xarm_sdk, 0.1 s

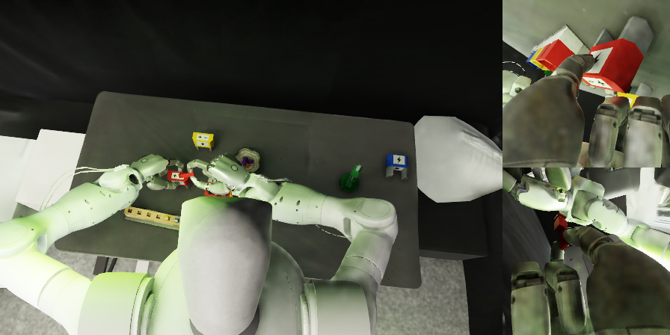R 381 130 207, 5 93 -35, -83 -16 -53, 9, tips -46 -82 194, -44 -98 193, -29 -73 101, -9 -77 96, 10 -85 87. L 419 196 67, -4 -50 -86, 99 -11 1, 30, tips -45 77 196, -46 117 195, -23 80 98, -2 81 92, 15 86 84. Camera 33 -36 1199, 35 -1 -94, 1 -100 1
right.set_servo_cartesian([380.9, 130.4, 207.3, -123.6, 50.1, -29.8])
right.set_gripper_position(81)
right.move_thumb(-46.0, -82.4, 193.9)
right.move_index(-44.1, -97.7, 193.3)
right.move_middle(-29.0, -73.3, 100.8)
right.move_ring(-9.0, -76.6, 96.0)
right.move_little(10.5, -84.6, 87.1)
left.set_servo_cartesian([418.9, 195.6, 67.5, 179.2, 30.1, 83.5])
left.set_gripper_position(267)
left.move_thumb(-45.2, 77.2, 195.6)
left.move_index(-45.6, 117.0, 195.4)
left.move_middle(-23.1, 80.1, 98.2)
left.move_ring(-2.3, 81.1, 92.5)
left.move_little(14.9, 85.8, 83.9)

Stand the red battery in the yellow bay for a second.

right.set_servo_cartesian([381.1, 130.6, 207.7, -123.5, 50.1, -29.8])
right.set_gripper_position(0)
right.move_thumb(-46.1, -82.1, 194.1)
right.move_index(-44.1, -97.6, 193.3)
left.set_servo_cartesian([419.2, 195.6, 67.5, 179.3, 30.2, 83.5])
left.set_gripper_position(0)
left.move_thumb(-45.3, 77.0, 195.6)
left.move_index(-45.4, 116.5, 195.3)
